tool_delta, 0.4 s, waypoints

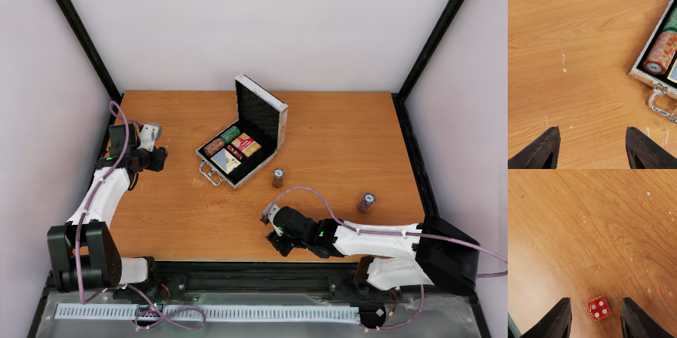R 51 905 326, -48 80 36, 63 3 77, 33. L -302 799 546, 15 72 68, 97 2 -23, 46. Camera 952, -1 85 52, 100 1 0

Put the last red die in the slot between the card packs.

R499505495495505501501 L500500500500500500500
